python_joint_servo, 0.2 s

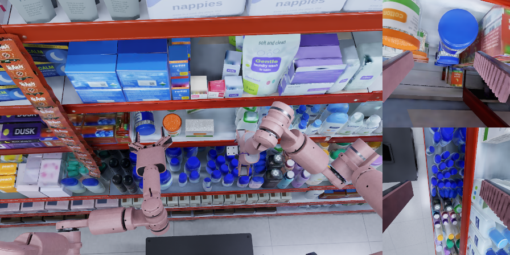R joints -41 89 60 -94 28 116 -34, 382 -125 97, 22 7 -97, 97 -1 22, 81. L joints -100 -102 162 -93 55 97 90, 478 163 98, 87 8 -49, -14 99 -9, 76. Camera 0 39 1188, 41 -1 -91, -4 -100 0
right.servo_j([-0.719, 1.557, 1.043, -1.647, 0.483, 2.024, -0.585])
right.gripper.move(0.081)
left.servo_j([-1.752, -1.785, 2.827, -1.630, 0.953, 1.696, 1.577])
left.gripper.move(0.076)

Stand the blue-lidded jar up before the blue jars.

left.servo_j([-1.775, -1.846, 2.849, -1.488, 0.986, 1.766, 1.731])
left.gripper.move(0.075)
